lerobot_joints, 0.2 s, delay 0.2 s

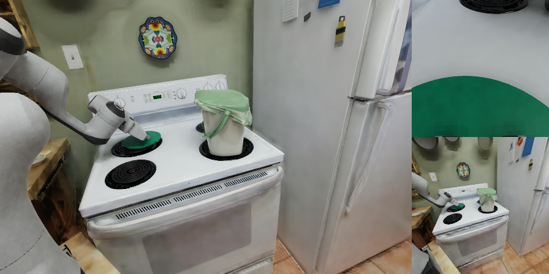R joints 78 61 -44 -104 -8 165 132, 573 378 40, 59 -26 -76, -40 -92 0, 29. Camera 33 -436 438, 70 57 -43, 59 -80 -9
{"j1.pos": 78.1, "j2.pos": 60.7, "j3.pos": -43.9, "j4.pos": -104.5, "j5.pos": -8.1, "j6.pos": 165.0, "j7.pos": 131.8, "grip.pos": 38}

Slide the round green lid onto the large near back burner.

{"j1.pos": 81.4, "j2.pos": 60.3, "j3.pos": -44.7, "j4.pos": -107.5, "j5.pos": -7.6, "j6.pos": 164.8, "j7.pos": 134.4, "grip.pos": 40}
